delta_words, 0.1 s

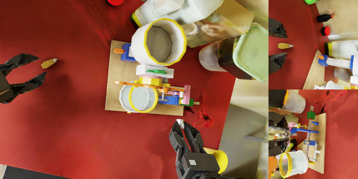R 396 674 -84, 13 76 64, -99 9 10, 18. L 50 816 70, 76 50 41, 48 0 -88, 35. Camera 868, 37 93 1, 93 -37 0

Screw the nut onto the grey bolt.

R left 51 up 6 away 40 tipaway 6 tipleft 4 close 18 L right 0 open 1
